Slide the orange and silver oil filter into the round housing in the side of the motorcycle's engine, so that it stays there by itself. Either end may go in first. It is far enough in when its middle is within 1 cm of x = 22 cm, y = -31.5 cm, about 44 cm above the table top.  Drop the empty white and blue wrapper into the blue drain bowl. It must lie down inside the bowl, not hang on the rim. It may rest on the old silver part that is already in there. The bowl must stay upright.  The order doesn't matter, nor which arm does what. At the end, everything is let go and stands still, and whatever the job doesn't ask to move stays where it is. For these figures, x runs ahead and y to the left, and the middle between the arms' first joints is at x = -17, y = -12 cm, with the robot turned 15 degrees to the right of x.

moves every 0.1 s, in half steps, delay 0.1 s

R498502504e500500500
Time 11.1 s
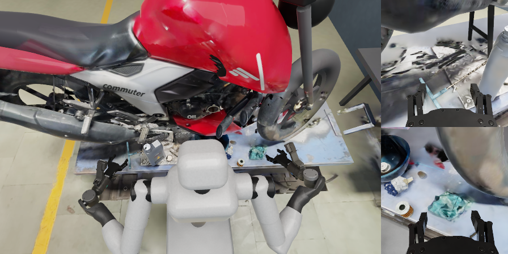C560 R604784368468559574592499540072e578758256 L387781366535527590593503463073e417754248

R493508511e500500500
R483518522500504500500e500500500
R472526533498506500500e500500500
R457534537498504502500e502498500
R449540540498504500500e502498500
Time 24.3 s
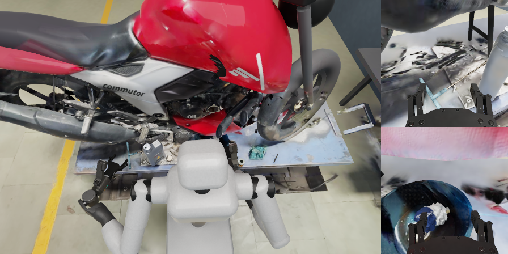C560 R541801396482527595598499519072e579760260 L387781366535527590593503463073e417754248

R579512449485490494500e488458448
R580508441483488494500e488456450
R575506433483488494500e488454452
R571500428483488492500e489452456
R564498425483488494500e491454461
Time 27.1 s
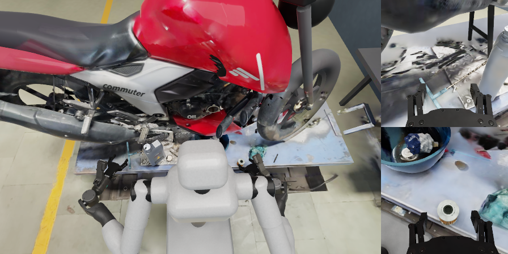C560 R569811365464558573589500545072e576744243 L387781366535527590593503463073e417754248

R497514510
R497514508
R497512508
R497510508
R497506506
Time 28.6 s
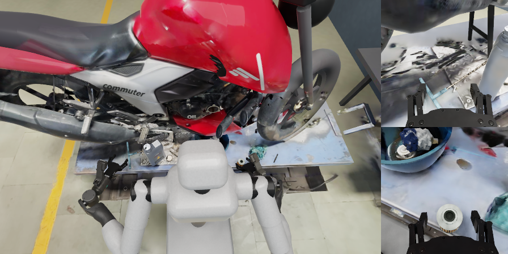C560 R566817369464558573589500545072e576749247 L387781366535527590593503463073e417754248

R497508506
R500506504
R500502502500500500460
R502502502500500500460
R502500502500500500469
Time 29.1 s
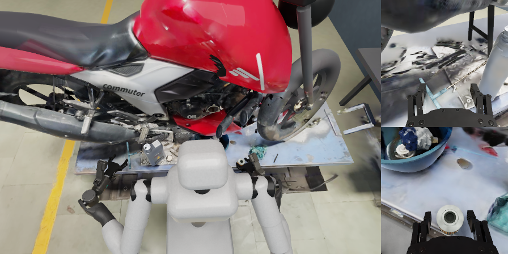C560 R566818369463558573589500545051e576750248 L387781366535527590593503463073e417754248

R500500502500500500488
R500500500500500500488
R500500500500500500488
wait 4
R500488498512500501490
R501478494522502503490
R503486488516502502490
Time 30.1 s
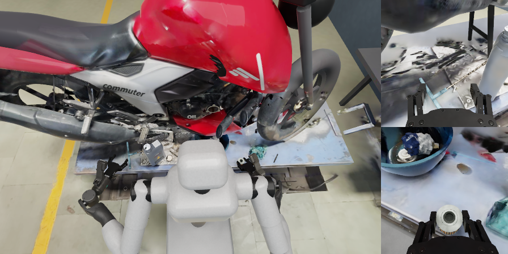C560 R565816370463553576589498545042e575750247 L387781366535527590593503463073e417754248

R503488488522504503490
R503484490532504504490
R504490486532504504490
R501490488530504504490
R499498492516502504490
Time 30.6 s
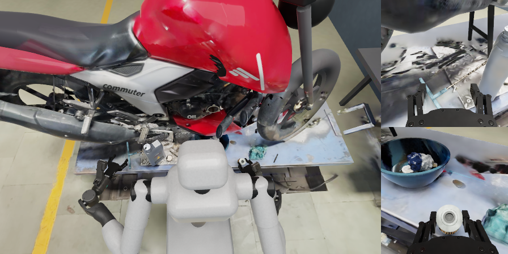C560 R566811367464530588590489541042e569749244 L387781366535527590593503463073e417754248

R500504496
hold
hold
hold
R491496507502500498490e498502502
R470484516508498497490e496502501
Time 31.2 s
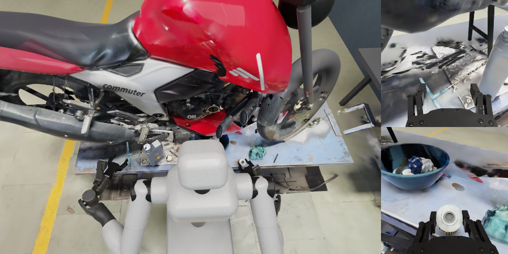C560 R566811366464526590591488540042e567750245 L387781366535527590593503463073e417754248

R438464531517498494490e494504501
R410440541527498493490e492506503
R389412547535496496490e492508503
R378382543542496499490e489508505
R377352533550498504490e487508504
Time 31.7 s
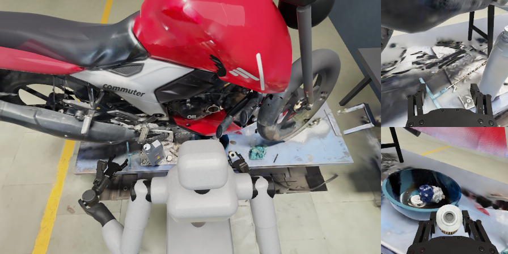C560 R547796375464508593589474537042e566751245 L387781366535527590593503463073e417754248

R383334518551500510490e488508502
R401326502550502516490e490506503
R421330486546504520490e490506503
R444350479540504519490e492504501
R465384477530502516490e494504503
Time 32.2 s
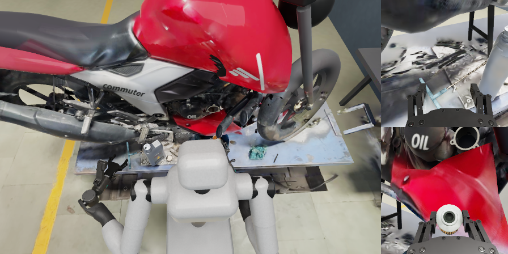C560 R523755377467464588593470522042e563753246 L387781366535527590593503463073e417754248

R482430484519502510490e496504501
R493470493507500505490e496502501
R498492500
hold
hold
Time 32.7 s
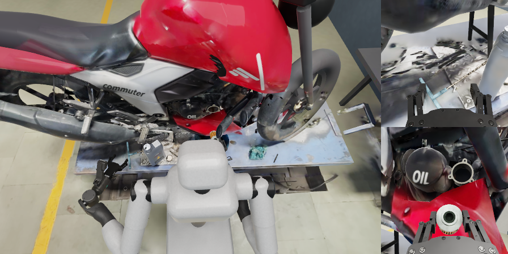C560 R519742374470453583595474519042e562754247 L387781366535527590593503463073e417754248

hold
R499488506508502501490
R497476510516504502490
R496474514520504504490
R497480512516502504490e510530532
R497480512514502502490e518528534
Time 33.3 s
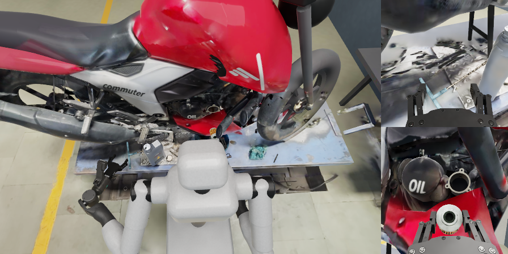C560 R519738376473443578596474514042e559758250 L387781366535527590593503463073e417754248

R493478511516500500490
R492474513518502502490
R494476513518502502490
R497476512518502502490e511530544
R496476514518504502490e518530549
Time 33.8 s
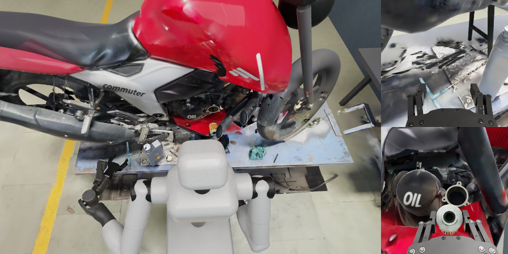C560 R518732379476432569596474508042e559765259 L387781366535527590593503463073e417754248

R490474513518502502490
R493476511518500502490
R496476514518502502490
R498478516518502502490e517524557
R500476516520502502490e526524564
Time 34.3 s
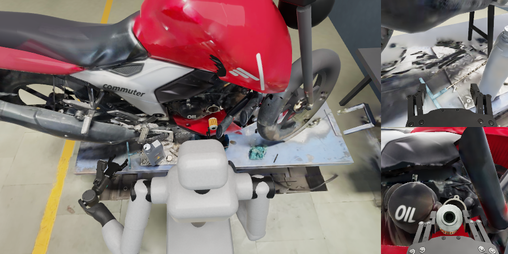C560 R517725382479421557597476502042e559772270 L387781366535527590593503463073e417754248

R496478516520500499490
R500478518520500500490
R502486514512500500490
R502488514510500499490e527506544
R502486516514500500490e532508554
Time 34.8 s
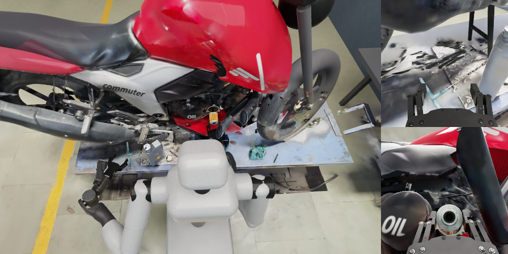C560 R517720386480413545597476498042e562776284 L387781366535527590593503463073e417754248

R498490520510500499490
R498494520
R499498512e517500522
R499498512498500500490e524498519
R496498514494498497490
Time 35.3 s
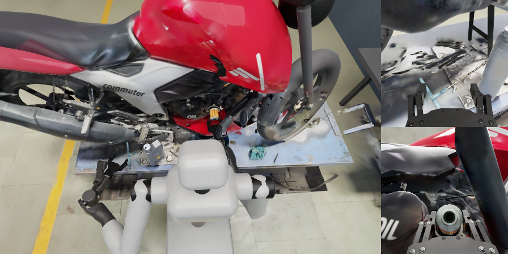C560 R518718390480411540597477496042e566777292 L387781366535527590593503463073e417754248

R497498512
R497496508494500499490
R499496512490500501490
R499498508492500501490
R497498506492500499490
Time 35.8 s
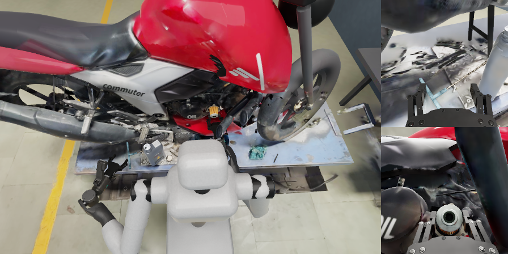C560 R518717394480414546597476498042e569777293 L387781366535527590593503463073e417754248

R497498508492500499490
R499498506492500499490
R500500504
R498500504494498499490
R497500508494500499490
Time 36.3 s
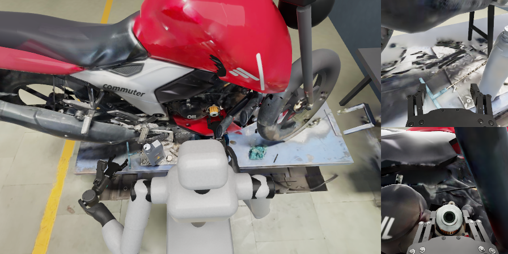C560 R518717396480417551597476499042e570777292 L387781366535527590593503463073e417754248

R497498506494500499490
R499500508492500501490
R499500506
R497502506
R497502508496500500490
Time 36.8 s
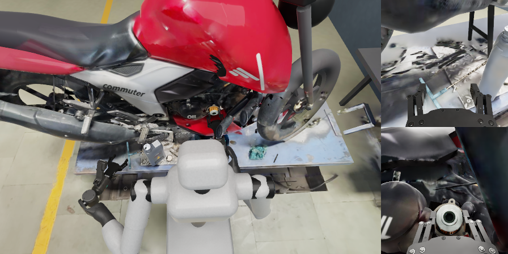C560 R518716398480419555597476500042e571776292 L387781366535527590593503463073e417754248

R499502510
R499500506
R498502504
hold
hold
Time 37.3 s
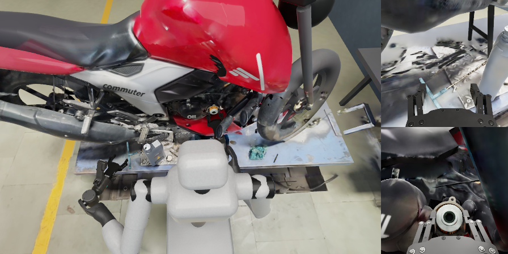C560 R518717399480420557597476500042e571776293 L387781366535527590593503463073e417754248

hold
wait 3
R500500500498500500514
R500500500498500500510
R500500500500498500506
hold
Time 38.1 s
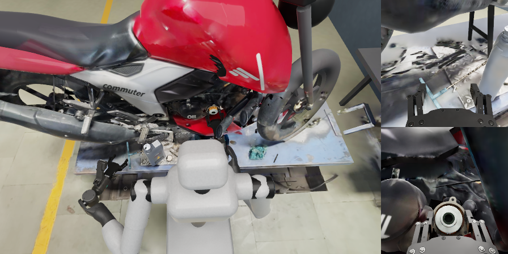C560 R517717399480420557597476501051e571776292 L387781366535527590593503463073e417754248

hold
hold
R501504492
R500506484
R500506480
R500504482
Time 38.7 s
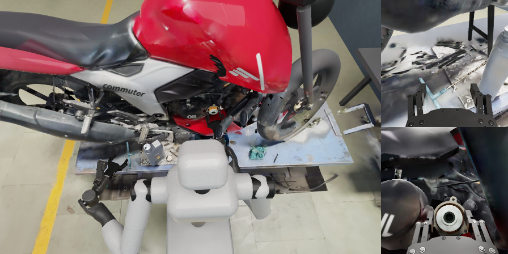C560 R517717398479421557597476502051e571776291 L387781366535527590593503463073e417754248

R500504484
R500504488
R501502494500502500468
R500500498500502500468
R502498500500500500480
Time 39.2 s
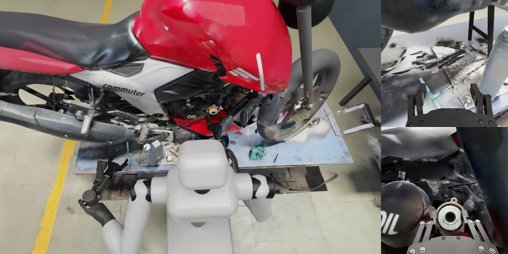C560 R517718395479421557597475501031e572776288 L387781366535527590593503463073e417754248

hold
hold
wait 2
R501498504
R501498508
R501498510
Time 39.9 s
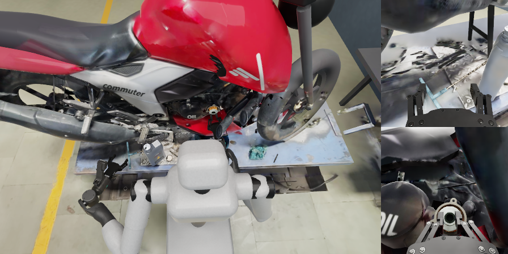C560 R517718395479421557597476502019e572776289 L387781366535527590593503463073e417754248

R500498512
R503498510
R503500508
R501500510
R501500510
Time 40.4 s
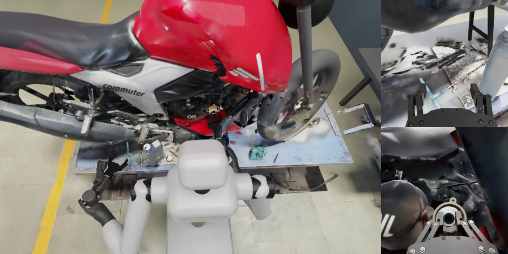C560 R517717397479420557597475502019e572776291 L387781366535527590593503463073e417754248

R501500510
R501502510
R501502506
R501500506
R501500510
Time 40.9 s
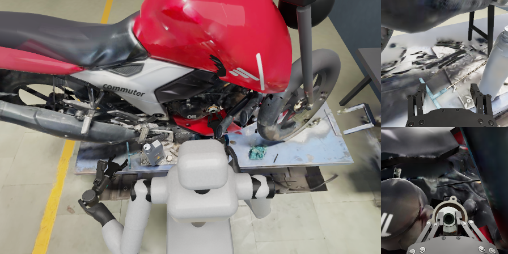C560 R517717399479421557597475502019e571776293 L387781366535527590593503463073e417754248

R500500512
R501502510
R501502506
hold
hold
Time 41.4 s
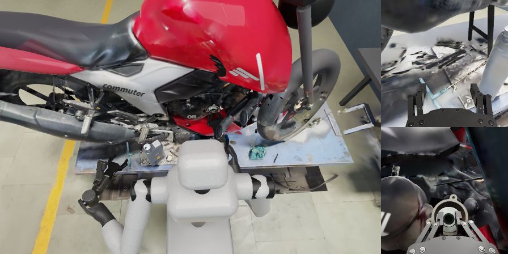C560 R517717401479421557597475501019e571777294 L387781366535527590593503463073e417754248

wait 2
R499504490
R500508480
R500508482
R500510486500500500540
R498512484500500500540
R498514484500500500540
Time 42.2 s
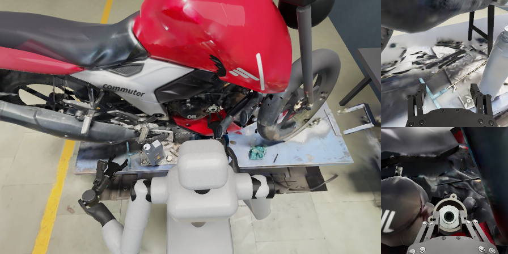C560 R517719398479421557597475501041e571776291 L387781366535527590593503463073e417754248

R498512486500500500522
R497512490500500500510
R497514490
R497512490
R497512490
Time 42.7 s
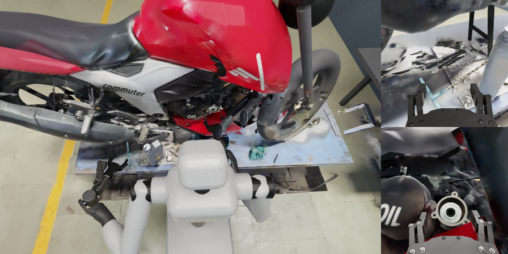C560 R517722395479421557597475501072e571776288 L387781366535527590593503463073e417754248

R497510492
R497510492
R497506494
R497506494
R499506494
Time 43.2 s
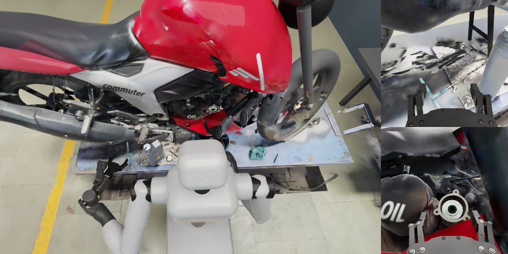C560 R517724393479421557597475501072e571775287 L387781366535527590593503463073e417754248

R499508492
R497508492
R497508494
R499508494
R499508492
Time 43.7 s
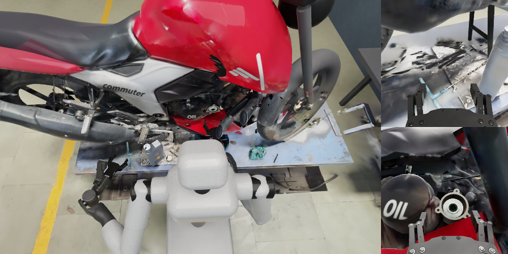C560 R517725392479421557597475501072e570775285 L387781366535527590593503463073e417754248

R497508492
R497508494
R499506496
R499504496
hold
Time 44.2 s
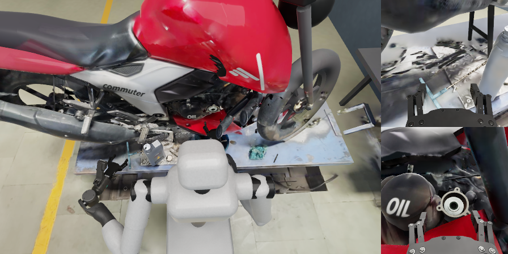C560 R516727391479421557597475501072e570775284 L387781366535527590593503463073e417754248

hold
hold
hold
hold
hold
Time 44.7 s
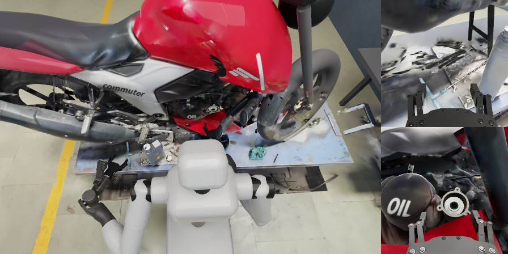C560 R516727391479421557597475501072e570775284 L387781366535527590593503463073e417754248

hold
hold
hold
hold
hold
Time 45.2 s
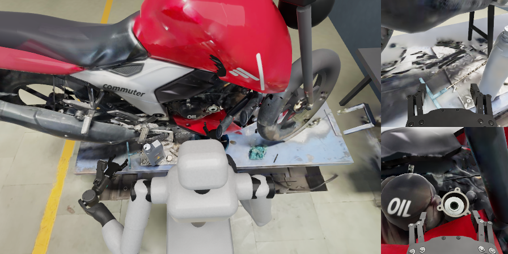C560 R516727391479421557597475501072e570775284 L387781366535527590593503463073e417754248

hold
hold
hold
hold
hold
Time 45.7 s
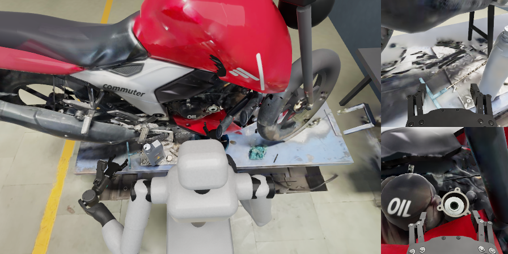C560 R516727391479421557597475501072e570775284 L387781366535527590593503463073e417754248

done
